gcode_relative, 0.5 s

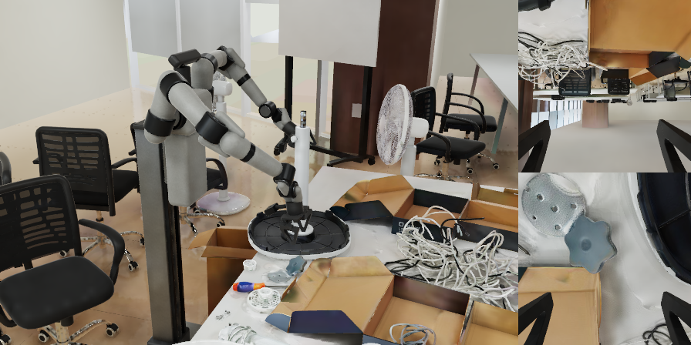R 442 -83 143, 12 7 -99, 13 99 9, 90. L 352 416 309, 82 -7 -57, 8 100 0, 88. Camera 860 -1661 965, -31 89 -34, 94 33 0

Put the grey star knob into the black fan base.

T1 G91 G1 X-1.6 Y-16.0 Z-31.8 A-4.5 B-3.3 C11.2 S90.0
T2 G91 G1 X0.0 Y0.0 Z0.0 A0.0 B0.0 C0.0 S89.9
